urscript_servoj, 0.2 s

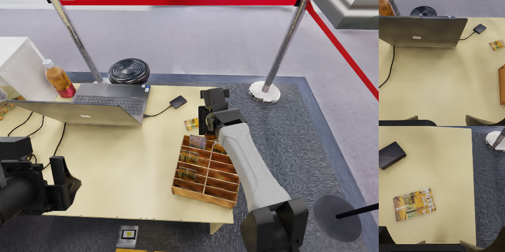R joints 15 154 148 -47 8 9, 603 -109 53, 61 2 -79, 4 -100 1, 51. L joints 0 71 72 -42 -1 -1, 334 252 241, 74 1 -67, 2 -100 0, 74. Camera 221 -34 644, 57 1 -82, 2 -100 0
servoj([0.2568, 2.6881, 2.5856, -0.8213, 0.1406, 0.1629]) # right
rq_move(81) # right
servoj([0.0000, 1.2464, 1.2591, -0.7408, -0.0141, -0.0143]) # left
rq_move(1) # left

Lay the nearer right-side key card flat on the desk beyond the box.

servoj([0.2507, 2.7378, 2.6089, -0.8447, 0.1256, 0.1770]) # right
rq_move(101) # right
